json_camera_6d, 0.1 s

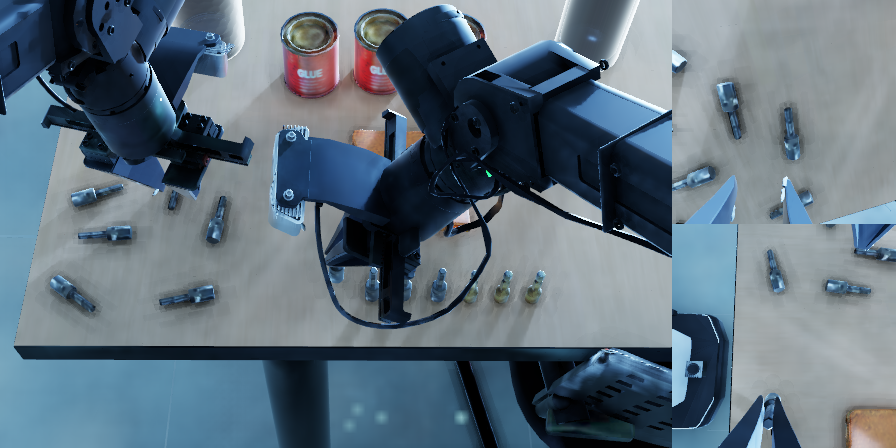R 2 22 706, -54 42 73, 6 -85 52, 5. L -136 -33 759, 14 44 88, 94 21 -26, 28. Camera 698, 0 -52 -86
{"right": {"position": [0.002, 0.022, 0.706], "rotation": [-0.840, -0.323, -0.435, 0.056, -0.850, 0.524], "gripper": 0.005}, "left": {"position": [-0.136, -0.033, 0.759], "rotation": [0.302, -0.870, 0.389, 0.943, 0.213, -0.257], "gripper": 0.028}}

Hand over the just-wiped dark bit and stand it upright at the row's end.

{"right": {"position": [0.004, 0.032, 0.725], "rotation": [-0.858, -0.319, -0.403, 0.076, -0.854, 0.515], "gripper": 0.000}, "left": {"position": [-0.166, -0.021, 0.767], "rotation": [0.135, -0.847, 0.515, 0.991, 0.111, -0.077], "gripper": 0.028}}
